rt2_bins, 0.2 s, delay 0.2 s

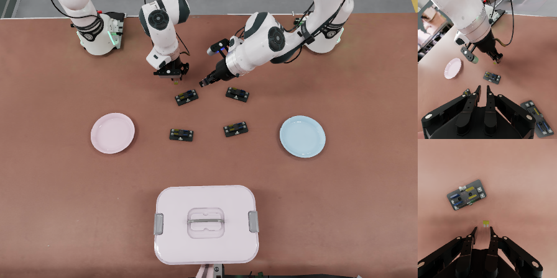R 199 -148 27, -2 3 -100, 1 -100 -3, 35. L 318 -14 168, -10 -62 -78, -69 61 -39, 18. Camera 869 28 1034, -35 -3 -94, -1 100 -2

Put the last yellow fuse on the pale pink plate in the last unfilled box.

0 128 128 127 128 128 129 156 128 128 128 128 128 128 203
